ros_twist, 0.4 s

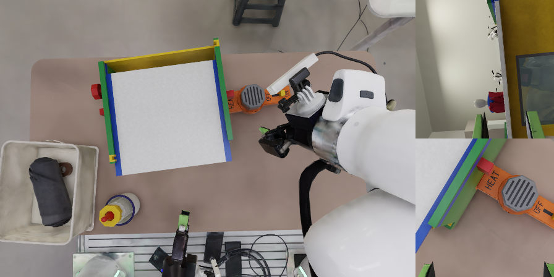R 520 -149 334, 29 24 -93, 63 -78 0, 86. L 281 65 173, 99 -16 1, 1 0 -100, 34. Camera 451 -5 845, 6 1 -100, -2 -100 -1

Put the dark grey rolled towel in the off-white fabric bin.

finished: true
